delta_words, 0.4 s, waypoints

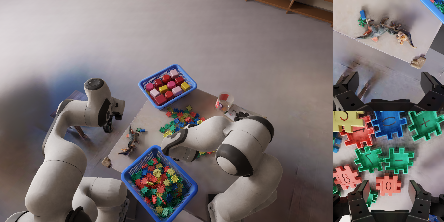R 64 1192 404, -26 97 -4, 13 0 -99, 55. L -263 908 464, -2 100 2, -8 2 -100, 85. Camera 1217, 1 86 51, 100 -1 0

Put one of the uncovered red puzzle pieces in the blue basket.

R right 1 down 3 near 1 tipaway 0 open 1
